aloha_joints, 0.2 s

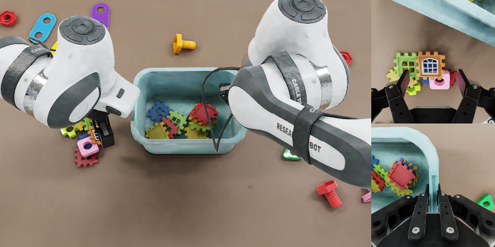R joints 15 9 12 -117 5 129 22, 507 -110 100, -1 12 -99, 6 -99 -12, 14. L joints -15 4 -14 -129 5 124 35, 450 213 54, -11 11 -99, -90 -44 5, 76. Camera 150 0 856, 38 2 -93, 6 -100 1
[-0.264, 0.068, -0.242, -2.244, 0.082, 2.159, 0.618, 0.87, 0.268, 0.150, 0.218, -2.049, 0.092, 2.243, 0.387, 0.16]

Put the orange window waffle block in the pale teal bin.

[-0.273, 0.084, -0.242, -2.269, 0.147, 2.213, 0.568, 0.87, 0.268, 0.150, 0.218, -2.049, 0.092, 2.243, 0.387, 0.00]
